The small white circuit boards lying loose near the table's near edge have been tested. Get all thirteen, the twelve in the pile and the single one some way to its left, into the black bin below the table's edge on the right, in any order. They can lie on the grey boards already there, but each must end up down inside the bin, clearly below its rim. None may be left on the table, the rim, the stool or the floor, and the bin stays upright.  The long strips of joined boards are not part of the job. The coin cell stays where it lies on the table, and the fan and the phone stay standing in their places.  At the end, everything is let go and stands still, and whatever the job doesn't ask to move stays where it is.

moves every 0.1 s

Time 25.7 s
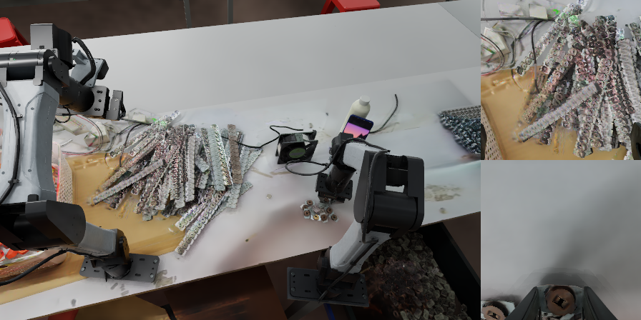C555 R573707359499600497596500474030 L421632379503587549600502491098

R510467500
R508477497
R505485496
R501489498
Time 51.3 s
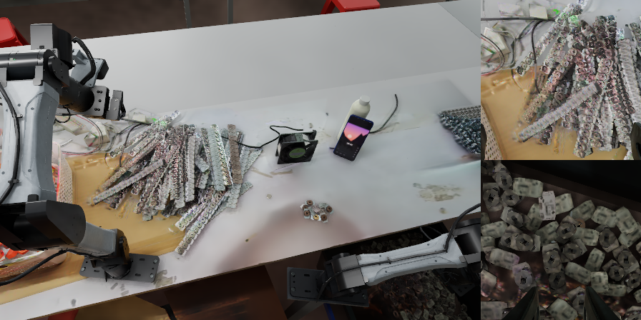C555 R672750312518597513551502414032 L421632379503587549600502491098

R467435496496497502500
R459442498496491503500
R456444500496485503500
R458451501496481502500
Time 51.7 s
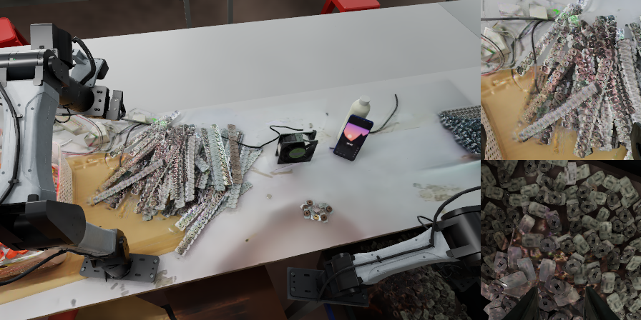C555 R659732311514598512557502418032 L421632379503587549600502491098

R460458502496480502500
R461465503496479502500
R460469504496478502500
R460471504497478501500
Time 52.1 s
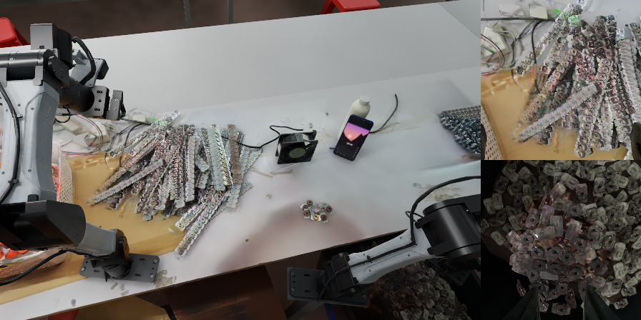C555 R647722312510599512571502429032 L421632379503587549600502491098

R460472505497477501500
R459473505497477501500
R459475507497476501500
R457477507497476501500
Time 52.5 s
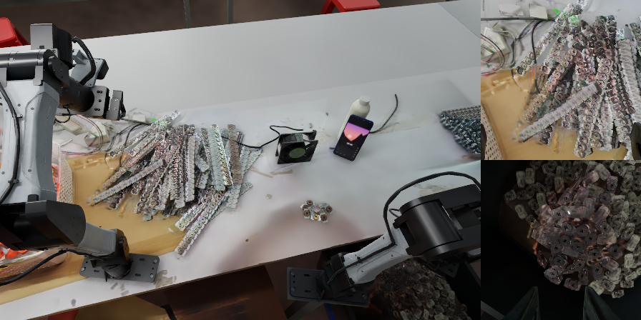C555 R635714315507599512584501446032 L421632379503587549600502491098

R456479506496476501500
R455481506496476501500
R455482506496476501500
R455483507495476501500
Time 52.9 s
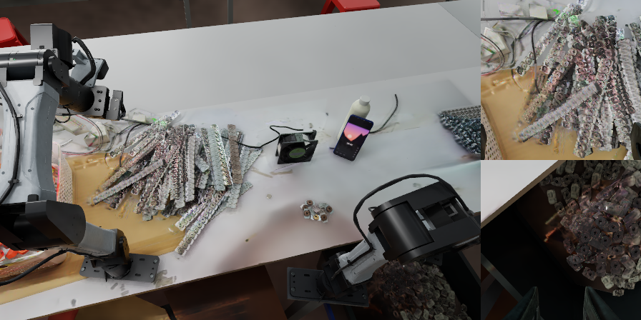C555 R621709319504599511594500467032 L421632379503587549600502491098

R455484507495477501500
R455486507495477501500
R454488506495478501500
R454489508495479501500
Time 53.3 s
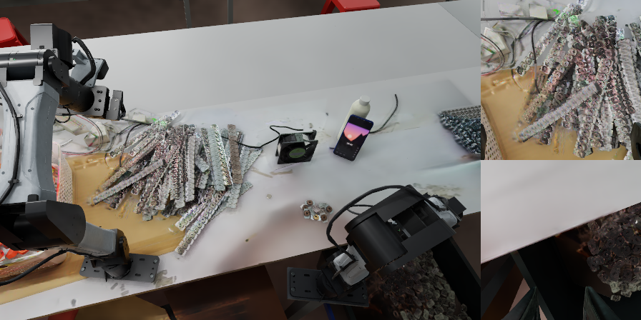C555 R608705324501600510600500490032 L421632379503587549600502491098

R455490509494480501500
R457491510494481500500
R458492511494483500500
R459494511494485500500
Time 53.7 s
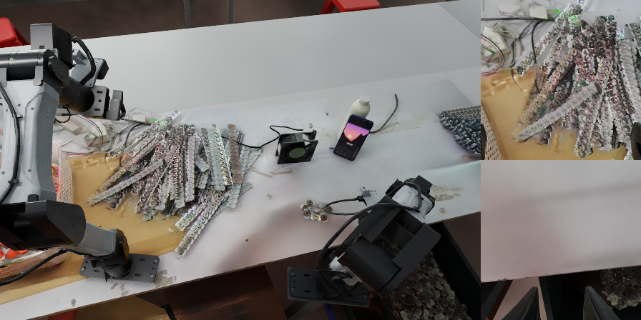C555 R594702331499600506599500516032 L421632379503587549600502491098

R460495512495487499500
R462495512495489499500
R466495512496491498500
R471496511496494498500
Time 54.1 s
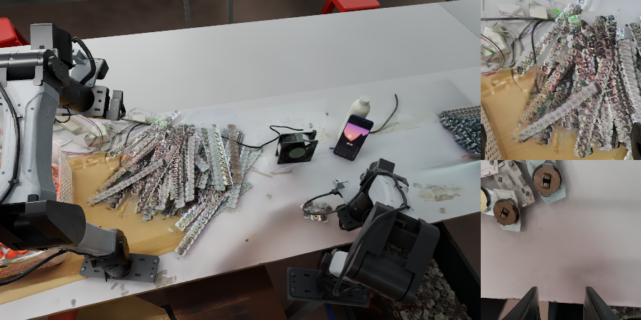C555 R581702336498600502594501533032 L421632379503587549600502491098

R478495510497496498500
R484495510498498497500
R488494510499498497500
R492494509
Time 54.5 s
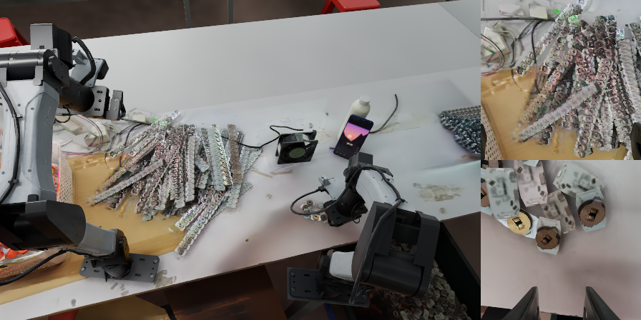C555 R574702339498600499592502539032 L421632379503587549600502491098

R494494508500500498500
R495494508500500498500
R495494508500499498500
R495494507
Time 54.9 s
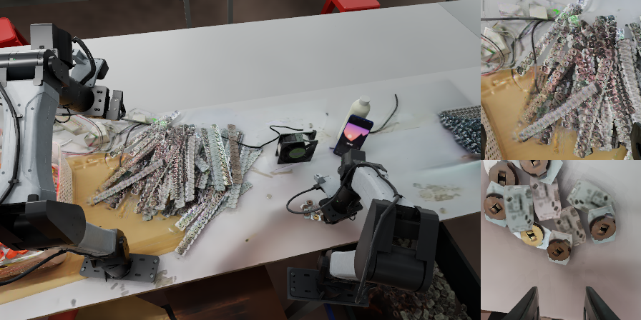C555 R571702340498600499591502540032 L421632379503587549600502491098

R497494506500499497500
R497494506
R497495506
R499495505
